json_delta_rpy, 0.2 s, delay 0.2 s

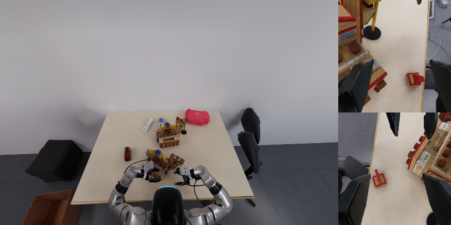R 210 -48 162, -9 86 -51, 100 10 -1, 57. L 234 57 138, 10 -87 -48, -92 -26 29, 63. Camera -61 -8 1004, 70 1 -72, 2 -100 1

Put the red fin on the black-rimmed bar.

{"right": {"position": {"x": -7.2, "y": 3.6, "z": -18.4}, "rotation": {"roll": 0.3, "pitch": -0.2, "yaw": 4.1}, "grip": 0.71}, "left": {"grip": 0.78}}
